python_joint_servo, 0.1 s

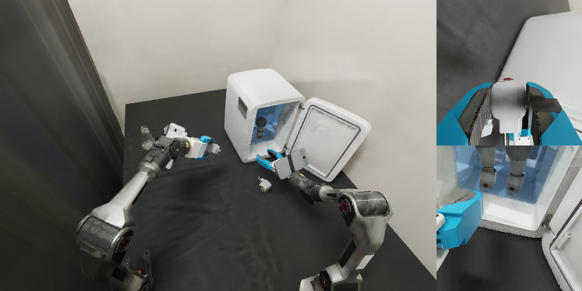R joints -14 105 -43 -29 -47 145, 532 -176 101, 89 38 -26, 42 -90 14, 52. L joints 51 91 -84 -5 41 56, 454 87 238, 67 -33 -67, 55 -38 74, 36. Camera -130 76 869, 68 -3 -73, -2 -100 3
right.servo_j([-0.253, 1.839, -0.748, -0.505, -0.821, 2.525])
right.gripper.move(0.052)
left.servo_j([0.886, 1.583, -1.471, -0.079, 0.714, 0.986])
left.gripper.move(0.036)

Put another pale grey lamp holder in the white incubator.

right.servo_j([-0.194, 1.777, -0.641, -0.489, -0.945, 2.045])
left.servo_j([0.891, 1.565, -1.495, -0.083, 0.731, 0.964])
left.gripper.move(0.000)
